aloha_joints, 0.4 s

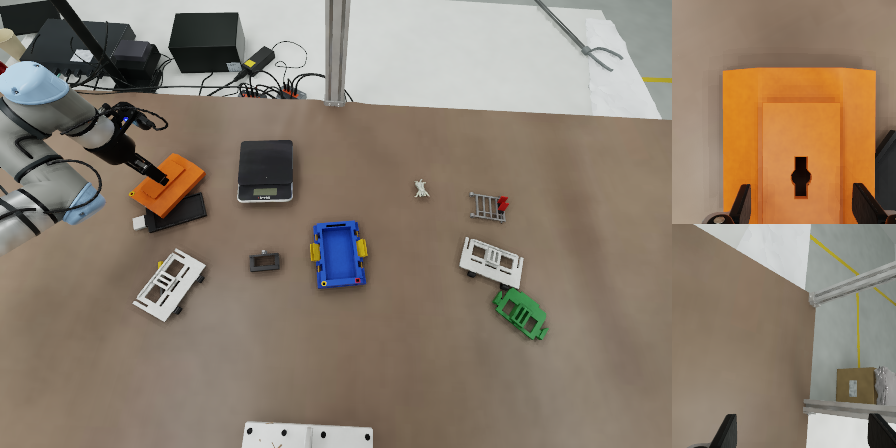R joints 84 -78 82 -67 92 4, 687 -882 286, 41 -59 -70, 9 -73 67, 88. L joints -61 -120 -65 -123 -129 -17, 658 442 59, 7 -13 -99, -50 -86 8, 71. Camera 255 -28 725, 40 -1 -92, 4 -100 3
[-1.066, -2.101, -1.138, -2.150, -2.257, -0.299, 0.81, 1.461, -1.360, 1.428, -1.176, 1.601, 0.078, 1.00]

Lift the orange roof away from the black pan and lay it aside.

[-1.051, -2.117, -1.086, -2.198, -2.246, -0.315, 0.81, 1.461, -1.360, 1.428, -1.176, 1.601, 0.078, 1.00]
